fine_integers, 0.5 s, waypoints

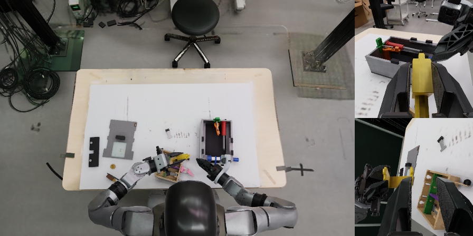R 206 -60 128, 65 71 -27, 13 -45 -89, 24. L 215 10 158, 32 -94 -15, -95 -32 -3, 20. Camera 65 38 1115, 31 -1 -95, -1 -100 1
20637,-6039,12797,-18901,3186,-7918,2362,21540,1011,15810,15616,-11522,13708,1960

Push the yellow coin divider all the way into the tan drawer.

21052,-5426,13608,-18524,3147,-7910,2436,22042,-1007,16858,14604,-12170,13564,0
